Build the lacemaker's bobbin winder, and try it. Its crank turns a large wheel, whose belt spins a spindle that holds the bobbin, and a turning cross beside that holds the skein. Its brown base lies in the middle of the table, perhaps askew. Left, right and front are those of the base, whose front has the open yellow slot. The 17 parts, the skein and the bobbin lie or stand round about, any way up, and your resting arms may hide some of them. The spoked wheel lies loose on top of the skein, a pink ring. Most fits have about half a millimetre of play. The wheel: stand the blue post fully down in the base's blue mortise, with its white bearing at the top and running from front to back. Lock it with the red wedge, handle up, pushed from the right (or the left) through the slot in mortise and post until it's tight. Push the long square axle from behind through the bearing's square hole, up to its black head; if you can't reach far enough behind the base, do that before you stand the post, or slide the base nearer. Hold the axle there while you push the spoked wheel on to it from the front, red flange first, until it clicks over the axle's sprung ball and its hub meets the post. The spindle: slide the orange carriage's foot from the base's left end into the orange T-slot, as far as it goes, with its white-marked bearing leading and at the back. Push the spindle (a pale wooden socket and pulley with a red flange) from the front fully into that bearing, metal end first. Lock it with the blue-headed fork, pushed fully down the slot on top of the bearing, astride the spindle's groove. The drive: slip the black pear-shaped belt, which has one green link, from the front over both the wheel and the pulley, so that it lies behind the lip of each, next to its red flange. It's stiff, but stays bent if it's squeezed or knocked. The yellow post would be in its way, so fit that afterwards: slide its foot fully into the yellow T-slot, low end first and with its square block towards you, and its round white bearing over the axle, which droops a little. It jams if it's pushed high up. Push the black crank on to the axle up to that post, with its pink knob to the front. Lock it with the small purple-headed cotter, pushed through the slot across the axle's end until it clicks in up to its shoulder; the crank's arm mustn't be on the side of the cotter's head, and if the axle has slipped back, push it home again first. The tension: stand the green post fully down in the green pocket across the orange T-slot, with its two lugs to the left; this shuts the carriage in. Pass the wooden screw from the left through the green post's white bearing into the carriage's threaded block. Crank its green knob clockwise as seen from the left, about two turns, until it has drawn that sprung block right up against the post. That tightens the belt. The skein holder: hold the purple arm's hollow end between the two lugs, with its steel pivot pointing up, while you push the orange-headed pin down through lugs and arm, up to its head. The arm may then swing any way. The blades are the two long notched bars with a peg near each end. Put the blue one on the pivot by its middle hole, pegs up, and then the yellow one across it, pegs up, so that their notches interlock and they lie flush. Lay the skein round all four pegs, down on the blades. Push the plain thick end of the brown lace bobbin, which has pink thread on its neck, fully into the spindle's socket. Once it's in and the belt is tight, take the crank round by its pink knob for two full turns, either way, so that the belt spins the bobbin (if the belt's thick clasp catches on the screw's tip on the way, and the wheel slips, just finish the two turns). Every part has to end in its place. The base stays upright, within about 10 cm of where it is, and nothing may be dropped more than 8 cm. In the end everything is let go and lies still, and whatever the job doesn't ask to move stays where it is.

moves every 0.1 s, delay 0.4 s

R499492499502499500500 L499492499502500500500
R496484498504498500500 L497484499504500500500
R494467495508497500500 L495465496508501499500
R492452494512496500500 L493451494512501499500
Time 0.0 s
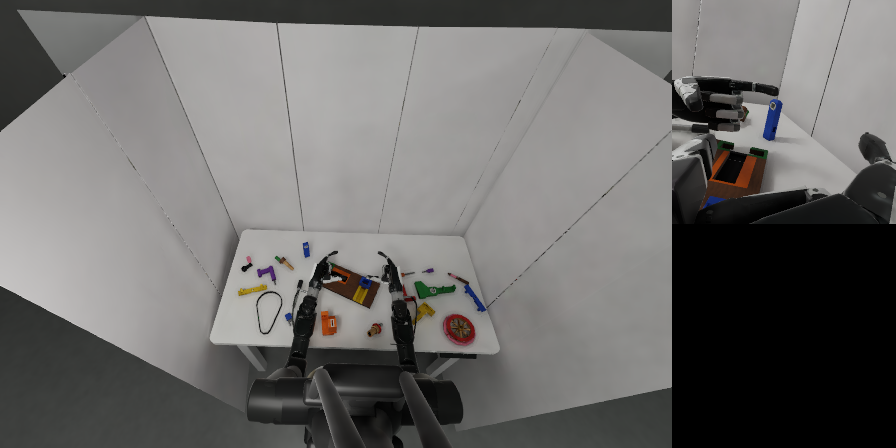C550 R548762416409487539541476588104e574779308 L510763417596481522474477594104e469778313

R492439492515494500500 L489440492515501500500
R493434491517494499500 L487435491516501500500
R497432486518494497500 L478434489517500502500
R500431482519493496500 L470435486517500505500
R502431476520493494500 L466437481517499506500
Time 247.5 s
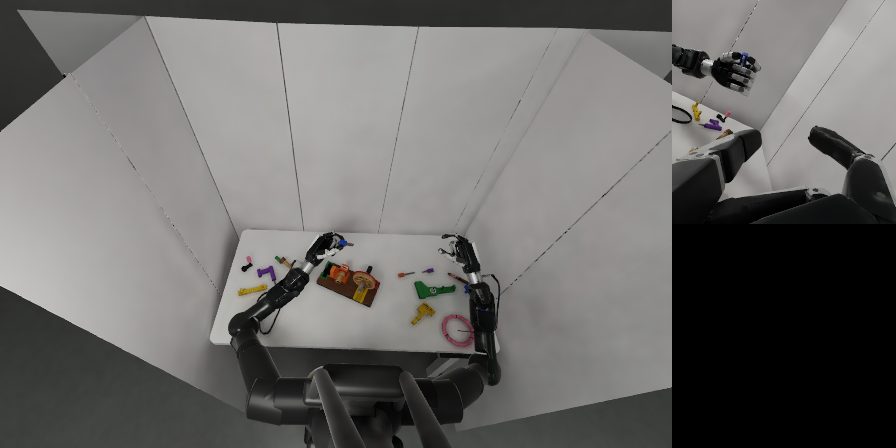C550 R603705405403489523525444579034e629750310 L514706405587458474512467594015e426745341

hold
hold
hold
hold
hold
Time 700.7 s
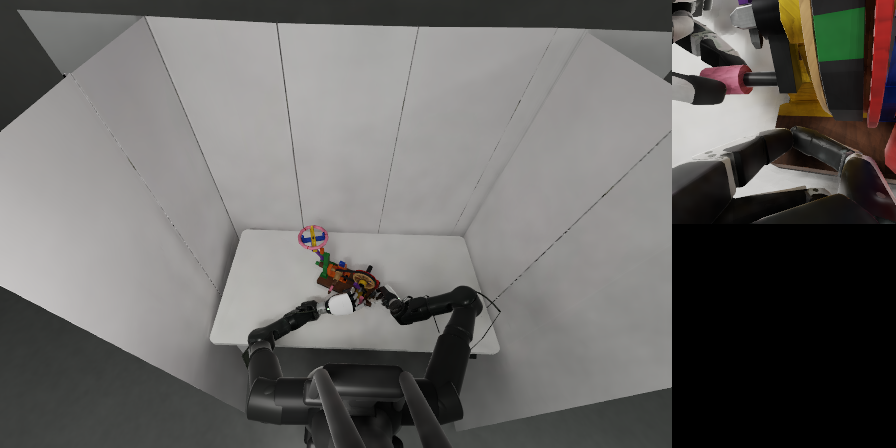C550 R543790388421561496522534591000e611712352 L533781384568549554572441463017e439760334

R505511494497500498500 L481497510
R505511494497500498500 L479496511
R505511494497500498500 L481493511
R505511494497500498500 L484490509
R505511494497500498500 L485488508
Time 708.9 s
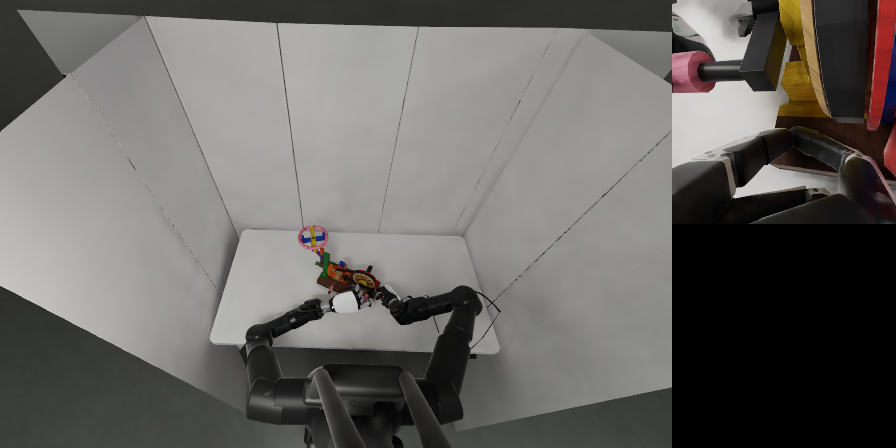C550 R543790388421562496522534591000e610712352 L538772382568549555572441464017e437758336

R505511494497500498500 L499506499
R506511494497500498500 L499509500
R505510494497500498500 L498510501
R505511494497500498500 L497509501
R506511494497500498500 L496510502
R505511493497500498500 L495509503
R505511494497500498500 L495506503
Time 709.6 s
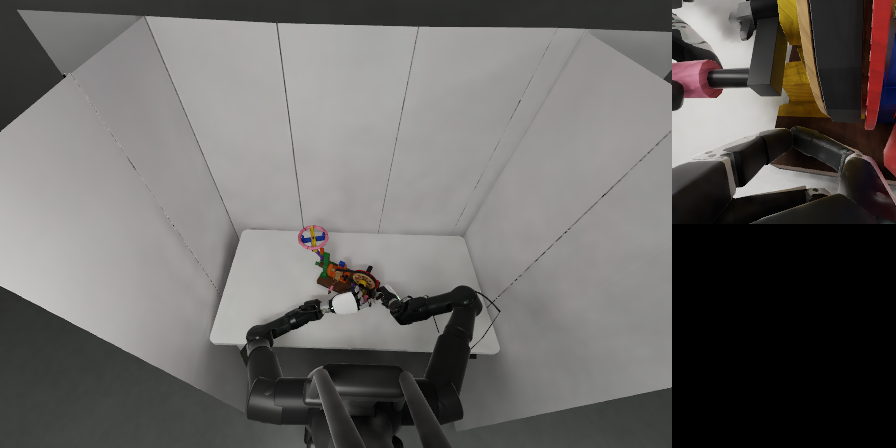C550 R543790388421562496522534591000e610712352 L537774382568549554571441463017e438759336

R505510494497500498500 L497504502
R505511493497500498500 L497502502
R506511493497500498500 L496502503
R505511494497500498500 L495503503
R505511494497500498500 L497501503
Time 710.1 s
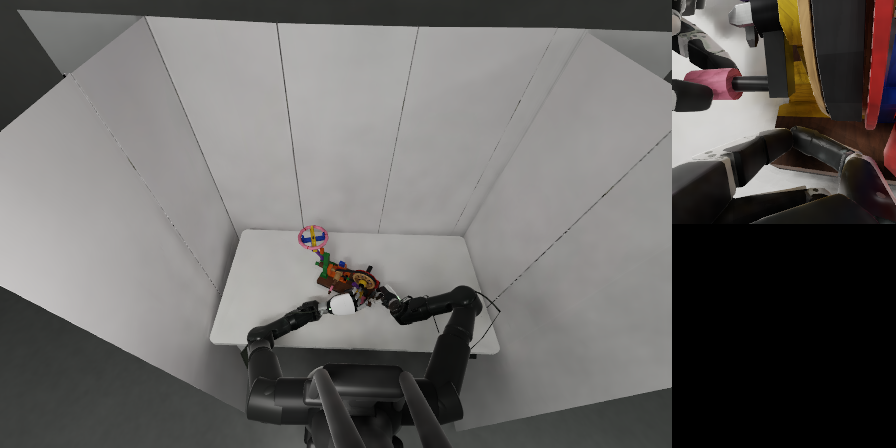C550 R543790388421562496522534591000e610712352 L535779383568549554572441464017e438759335

R506511494497500498500 L499499502
R505511493497500498500 L500498502
R505510494497500498500 L500498502
R505511494497500498500 L500498502
R505511493497500498500 L500498502
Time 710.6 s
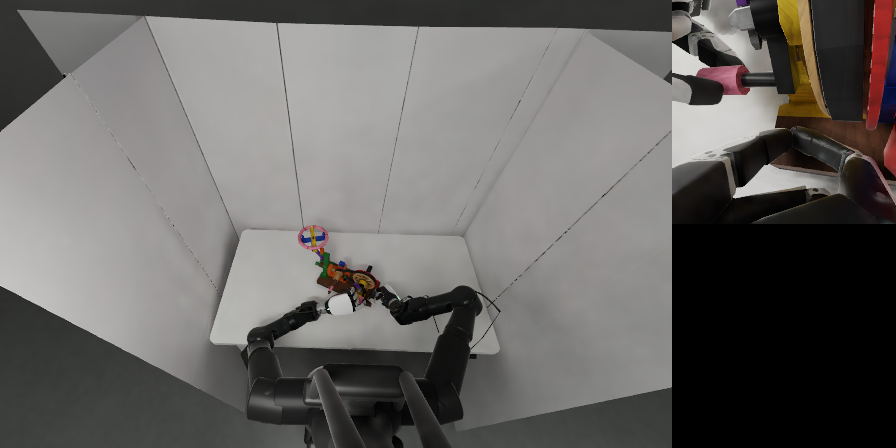C550 R543790388421562496522534591000e610712352 L534780383568549554572441464017e438760335

R506511493497500498500 L500498502
R505511494497500498500 L500498501
R506511494497500498500 L500498501
R505511493497500498500 L500498501
R505511494497500498500 L500498501
R506511494497500498500
R505511494497500498500
R505511493497500498500 L500499501500500500523
R505510493497500498500 L500500501499500500523
R506511494497500498500 L500500501499499500514
R506511494497500498500 L501499499500500499505
R505511493497500498500 L501499499
